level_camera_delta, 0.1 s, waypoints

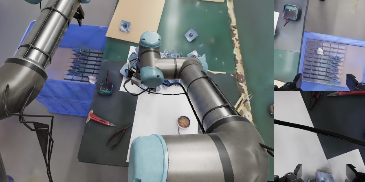R 23 822 428, -8 99 -10, -86 -2 52, 87. L -310 661 677, 0 100 0, -100 0 -3, 88. Camera 902, 0 89 45, 100 0 0

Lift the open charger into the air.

R610500430491532507501 L499501500500501500500
